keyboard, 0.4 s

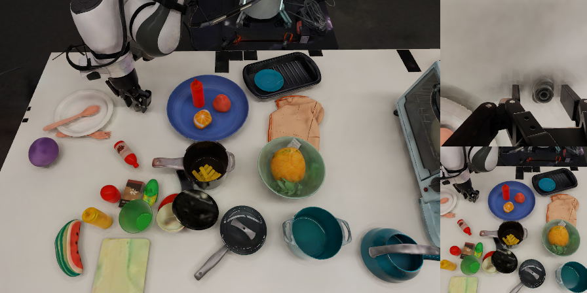R -261 644 473, -1 100 0, 91 1 -42, 49. Camera 661, 0 89 45, 100 0 0

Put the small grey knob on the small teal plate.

> d1 f2 w1 i1 x43
